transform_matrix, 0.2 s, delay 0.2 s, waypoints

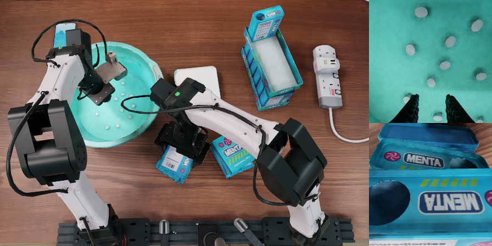R 189 68 87, -40 17 -90, -42 -91 1, 79. L 385 290 51, 6 -7 -100, -71 -71 0, 22. Camera 25 43 903, 30 1 -95, -1 -100 -2
right matrix: 0.815 -0.423 -0.396 0.189 -0.388 -0.906 0.170 0.068 -0.431 0.014 -0.902 0.087; gripper: 0.079
left matrix: 0.703 -0.708 0.064 0.385 -0.704 -0.706 -0.070 0.290 0.094 0.004 -0.996 0.051; gripper: 0.022

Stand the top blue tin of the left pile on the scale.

right matrix: 0.861 -0.402 -0.312 0.207 -0.350 -0.913 0.209 0.062 -0.369 -0.071 -0.927 0.115; gripper: 0.038
left matrix: 0.703 -0.708 0.062 0.385 -0.706 -0.706 -0.063 0.291 0.089 0.001 -0.996 0.051
